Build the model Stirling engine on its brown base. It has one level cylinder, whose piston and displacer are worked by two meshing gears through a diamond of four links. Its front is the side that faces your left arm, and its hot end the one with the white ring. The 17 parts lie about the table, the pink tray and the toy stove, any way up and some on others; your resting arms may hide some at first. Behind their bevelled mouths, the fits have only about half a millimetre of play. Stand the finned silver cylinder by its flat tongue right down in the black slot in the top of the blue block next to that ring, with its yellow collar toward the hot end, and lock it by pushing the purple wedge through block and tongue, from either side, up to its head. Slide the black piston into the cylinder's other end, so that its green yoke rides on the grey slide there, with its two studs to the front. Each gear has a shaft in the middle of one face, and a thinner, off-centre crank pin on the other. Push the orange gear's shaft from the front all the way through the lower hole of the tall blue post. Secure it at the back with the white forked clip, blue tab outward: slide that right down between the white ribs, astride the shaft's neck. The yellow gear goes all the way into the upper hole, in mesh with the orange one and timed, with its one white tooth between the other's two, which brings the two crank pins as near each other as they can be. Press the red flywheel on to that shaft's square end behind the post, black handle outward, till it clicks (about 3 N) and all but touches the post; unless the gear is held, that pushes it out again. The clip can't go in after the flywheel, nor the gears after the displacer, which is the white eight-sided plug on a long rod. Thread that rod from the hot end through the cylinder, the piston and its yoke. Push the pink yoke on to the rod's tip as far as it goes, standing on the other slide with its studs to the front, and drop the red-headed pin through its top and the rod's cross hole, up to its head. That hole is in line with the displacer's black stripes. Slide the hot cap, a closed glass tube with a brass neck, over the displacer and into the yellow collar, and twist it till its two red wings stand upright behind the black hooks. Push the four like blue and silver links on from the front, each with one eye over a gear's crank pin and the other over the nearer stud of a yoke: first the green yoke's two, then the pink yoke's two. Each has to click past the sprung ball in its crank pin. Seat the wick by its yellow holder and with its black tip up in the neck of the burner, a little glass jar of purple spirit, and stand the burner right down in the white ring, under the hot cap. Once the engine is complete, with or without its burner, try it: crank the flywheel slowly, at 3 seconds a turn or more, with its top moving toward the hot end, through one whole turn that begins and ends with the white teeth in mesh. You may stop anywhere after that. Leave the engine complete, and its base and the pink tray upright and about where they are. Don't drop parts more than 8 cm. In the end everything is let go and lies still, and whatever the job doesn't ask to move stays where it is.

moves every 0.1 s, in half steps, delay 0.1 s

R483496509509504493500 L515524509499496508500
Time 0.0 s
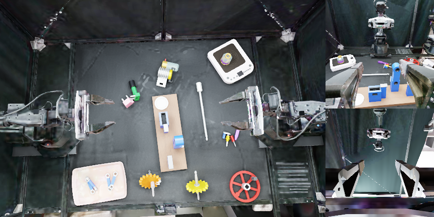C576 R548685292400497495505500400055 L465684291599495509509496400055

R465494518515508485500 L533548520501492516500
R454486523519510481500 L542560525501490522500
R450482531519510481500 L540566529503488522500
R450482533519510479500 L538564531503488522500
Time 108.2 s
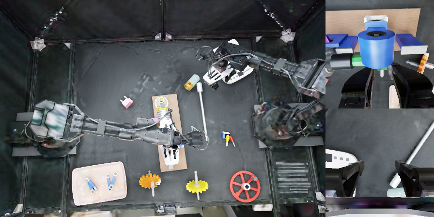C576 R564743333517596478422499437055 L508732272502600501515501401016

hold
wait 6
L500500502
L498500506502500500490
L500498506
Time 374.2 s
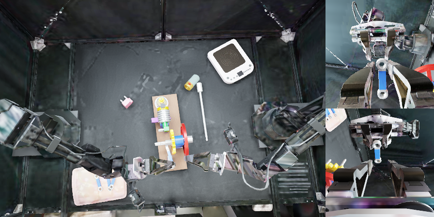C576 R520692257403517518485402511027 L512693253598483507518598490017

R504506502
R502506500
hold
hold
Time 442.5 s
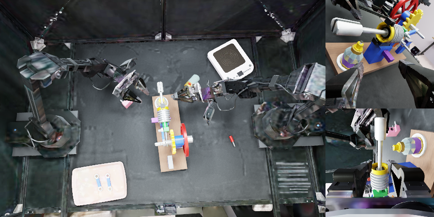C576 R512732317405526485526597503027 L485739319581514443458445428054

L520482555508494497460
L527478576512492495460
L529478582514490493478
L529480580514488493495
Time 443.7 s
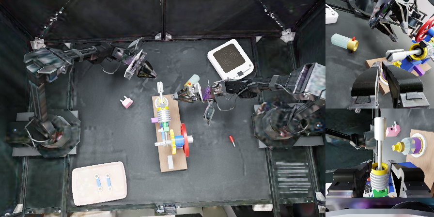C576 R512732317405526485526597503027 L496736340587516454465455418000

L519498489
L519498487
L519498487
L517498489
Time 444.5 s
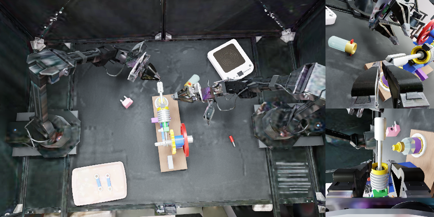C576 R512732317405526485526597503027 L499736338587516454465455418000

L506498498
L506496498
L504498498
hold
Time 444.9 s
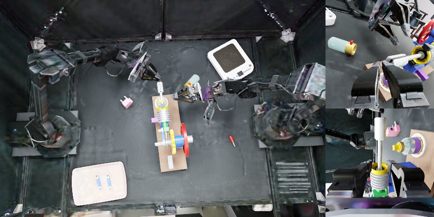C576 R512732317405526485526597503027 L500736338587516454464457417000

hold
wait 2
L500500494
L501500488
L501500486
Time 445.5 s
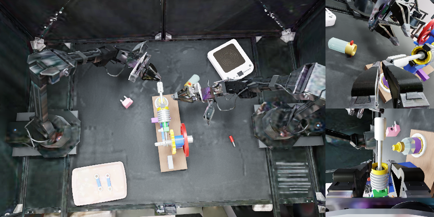C576 R512732317405526485526597503027 L500736338587516454464457417000

L499500482
L499496480
L499496482
L499492482
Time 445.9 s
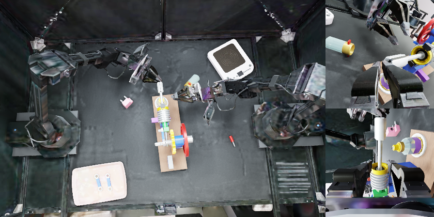C576 R512732317405526485526597503027 L501737335587516454464457417000

L497492480
L499490480
L499492478
L499492478
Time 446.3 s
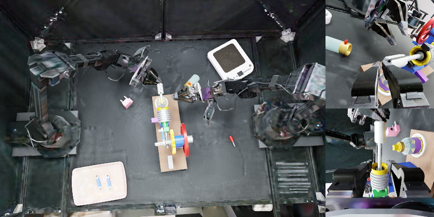C576 R512732317405526485526597503027 L501737333587516454465457417000

L499492480
L499490480
L499490478
L499492480
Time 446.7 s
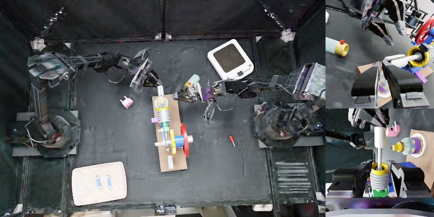C576 R512732317405526485526597503027 L502737330587516454465457417000

L497492480
L497492480
L497492478
L499492478
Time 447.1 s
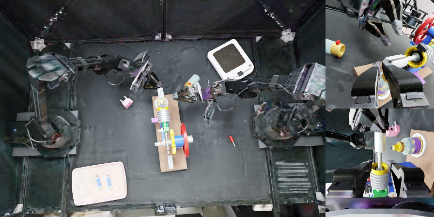C576 R512732317405526485526597503027 L502737328587516454465457417000

L499492478
L497492480
L497492480
L497492480
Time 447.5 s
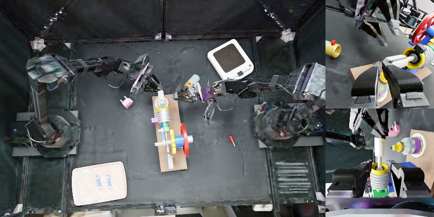C576 R512732317405526485526597503027 L503737326587516454465457417000

L499492480
L497492478
L497492478
L497494480
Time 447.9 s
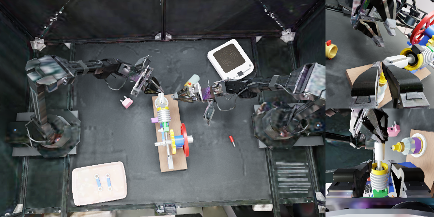C576 R512732317405526485526597503027 L503737323587516454465457417000

L497494480
L497494480
L497494480
L497492486
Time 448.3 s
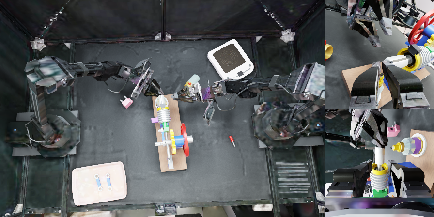C576 R512732317405526485526597503027 L503737321587516454465457417000

L497494490
L496494494
L494494494
L494496494
L494494494
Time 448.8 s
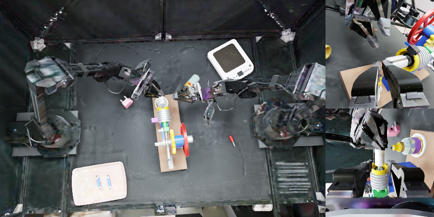C576 R512732317405526485526597503027 L503736320587516454465457417000

L496494496
L498498498
hold
L481498511
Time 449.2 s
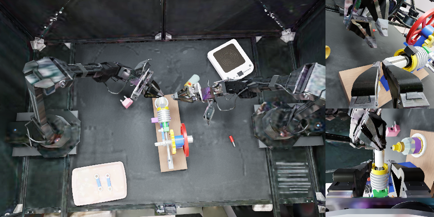C576 R512732317405526485526597503027 L503736319587516454464457417000

L469494520
L466494528
L466494532
L470496526
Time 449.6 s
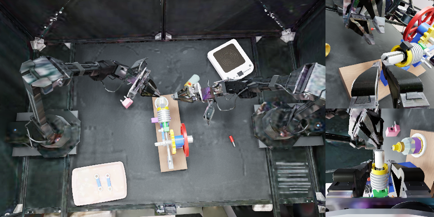C576 R512732317405526485526597503027 L499735321587516453463458417000

L474494522
L479496521
L481498519
L481498517
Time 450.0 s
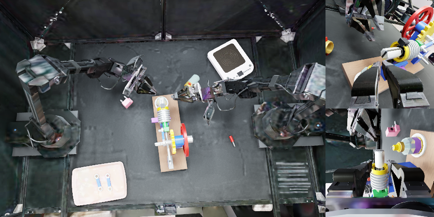C576 R512732317405526485526597503027 L495734323587516453463458417000

L481498519
L481496519
L487500515
L493500512
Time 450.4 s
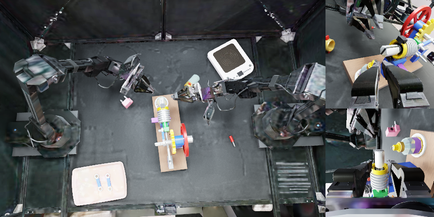C576 R512732317405526485526597503027 L493734324587516453463458417000

L495500510
L495500510
L495502510
L497500510
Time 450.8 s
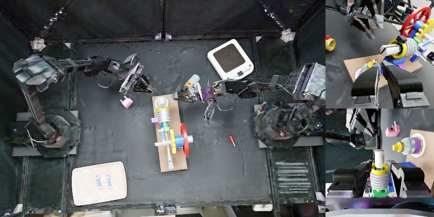C576 R512732317405526485526597503027 L492734325587516453463458417000

L498500506
hold
hold
hold
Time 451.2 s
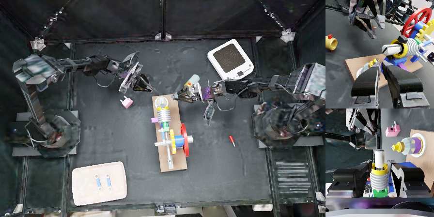C576 R512732317405526485526597503027 L492734325587516454464457417000

hold
L491484487507508509540
L484470471515518515540
L476478462525524520539
L473496460529528522519
L470512464531528522507
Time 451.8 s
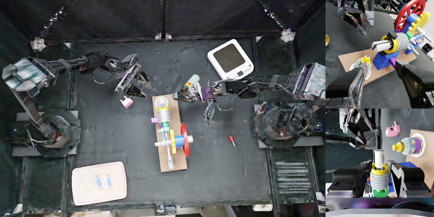C576 R512732317405526485526597503027 L488731321580528447460460418045

L470518468531528522500
L468524476533526522500
L467524484535526522500
L465526490535526520500
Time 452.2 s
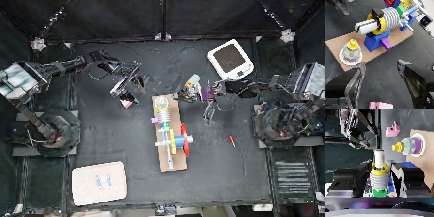C576 R512732317405526485526597503027 L481735317566549443453467418049

L464526496535524520500
L464528504537522520500
L466528506537524520500
L465528512537524520500
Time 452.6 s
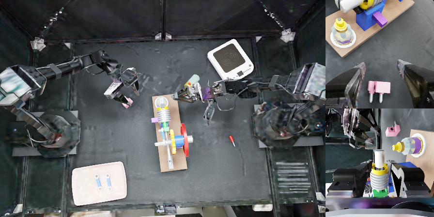C576 R512732317405526485526597503027 L473740316550568446445477420049

L465526516537522518500
L468524524539522517500
L468522528539522517500
L470522526535520516500
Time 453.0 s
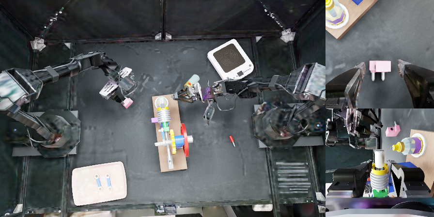C576 R512732317405526485526597503027 L465745320534584457437486423049

L476520524533518512500
L483518519525516510500
L487520513519514509500
L493520510516510507500
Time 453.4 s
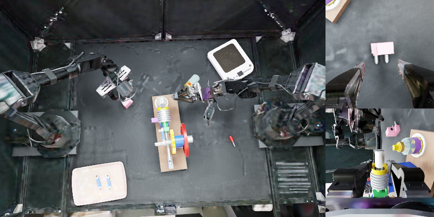C576 R512732317405526485526597503027 L460747324524592470431495428049

L496520506514508505500
L498518504512508505500
L498518502510508505500
L500518504510508505500
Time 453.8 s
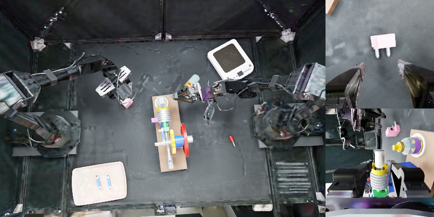C576 R512732317405526485526597503027 L459750326520595476428498431049

L500518502508506503500
L500514498504504502500
L502512496
L504510494
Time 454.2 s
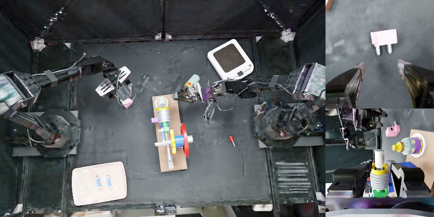C576 R512732317405526485526597503027 L458751327519596480427500432049

L504510494
L504510494
L504510494
L502508496
L502504498
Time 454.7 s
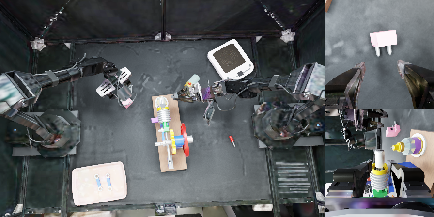C576 R512732317405526485526597503027 L458752327518596480426499433049

hold
hold
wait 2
L498514494502488500500
L497528486502478500500
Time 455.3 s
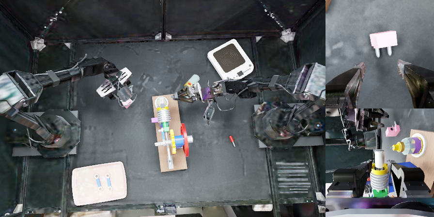C576 R512732317405526485526597503027 L458753327518596480427499432049

L497524486502482498500
L499524490500492498500
L503522492
L503524492
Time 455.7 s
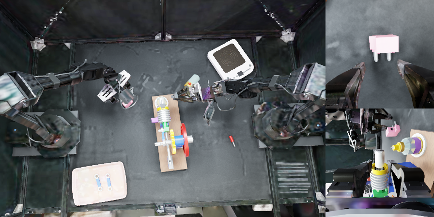C576 R512732317405526485526597503027 L458757325520596483433501426049

L502520494500498500500
L500518494
L500518494
L500518494
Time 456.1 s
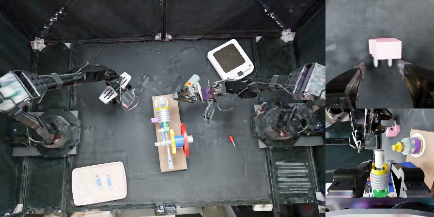C576 R512732317405526485526597503027 L459761324520596483434501425049

L500518494
L500514496
L500506496
L498502496
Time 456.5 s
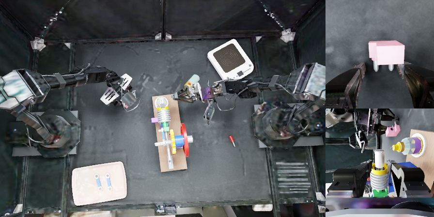C576 R512732317405526485526597503027 L460763324520596483435500424049

hold
L496502498
L498502498
hold
L498500500500500500460
L500500500500500500460
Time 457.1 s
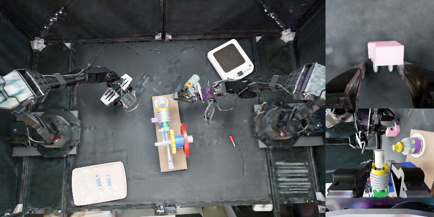C576 R512732317405526485526597503027 L460763324520596483434500425042

L498500498500500500464
L500498500500500500469
L500500500500500500469
L500500500500500500469
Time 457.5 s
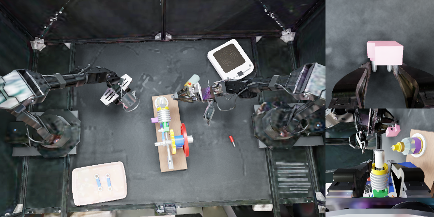C576 R512732317405526485526597503027 L459763323520596483434500425031

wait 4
R516482495497492508473 L500472500
R533466486493482514473 L498444500
R525460490489476513486 L515422511507500492490
R507466492489476511500 L534416526515500485490
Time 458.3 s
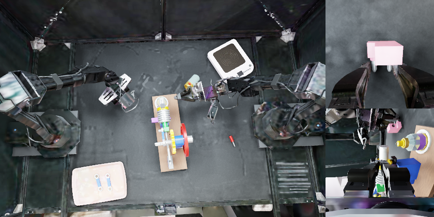C576 R515728315405521478521598502000 L459759323519596482433499425031

R491468491491474511500 L544416533519498479490
R484476495491474507500 L544414529519500479490
R486480499490474505500 L544414527517500479490
R484482503490474503500 L544410525517500479490
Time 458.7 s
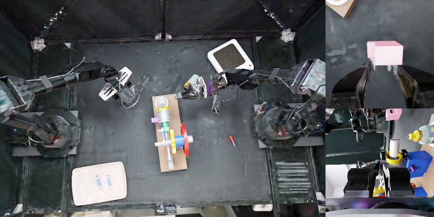C576 R514723314408514462515599498000 L464746327528595490433512427031

R488488501494482502500 L531438518511498487490
R490492503494482500500 L531434512513500489490
R490494505494480500500 L533424510513500487490
R489494509492476497500 L540410509515502485490
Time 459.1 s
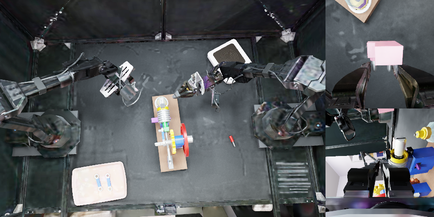C576 R512721314414511450515599495000 L469736329534594497434522428031

R491496507496484498500 L532432508511500489490
R493500508496482496500 L530432502511498491490
R491506509494478494500 L532422496512498493490
R491506513494476494500 L539408493514500493490
